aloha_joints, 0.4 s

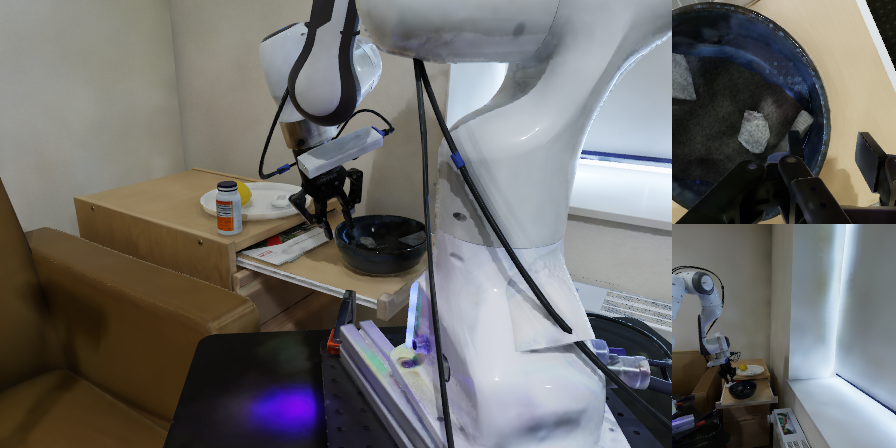R joints 4 22 11 -140 -54 154 42, 444 104 95, 10 -26 -96, -35 89 -28, 36. Camera -412 173 412, 94 -7 -34, -7 -100 0
[0.071, 0.392, 0.185, -2.445, -0.949, 2.696, 0.730, 0.43]

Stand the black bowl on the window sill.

[0.093, 0.495, 0.143, -2.382, -1.008, 2.726, 0.776, 0.43]
